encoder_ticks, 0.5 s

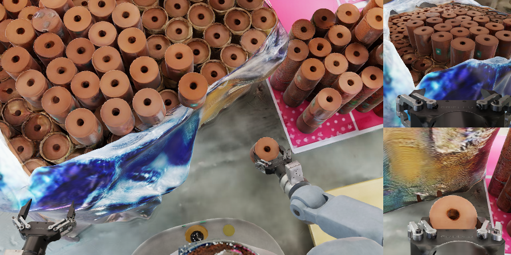R joints -67 38 -22 88 55 9 23, 355 -296 235, 71 11 -69, 14 -99 -1, 79. L joints 109 -79 -72 -136 -15 33 41, 295 329 560, 78 -21 -59, -27 -96 -1, 104. Camera 116 13 1631, 25 -6 -97, -23 -97 0
1286,2478,1801,3046,2670,2146,2306,79,3289,1144,1224,496,1879,2428,2516,104

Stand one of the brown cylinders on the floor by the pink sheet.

1306,2644,1815,2850,2654,2202,2326,38,3289,1144,1224,496,1879,2428,2516,104
